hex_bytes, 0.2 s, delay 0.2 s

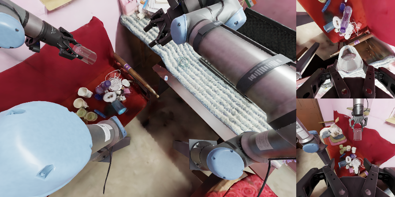R -18 405 398, -83 52 -23, -26 1 97, 81. L -359 485 403, 36 92 14, -25 -5 97, 68. Camera 1074, -3 95 30, 100 3 0

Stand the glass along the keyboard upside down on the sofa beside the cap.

800800800800800800109B017F5AA87FD8D7821B1C
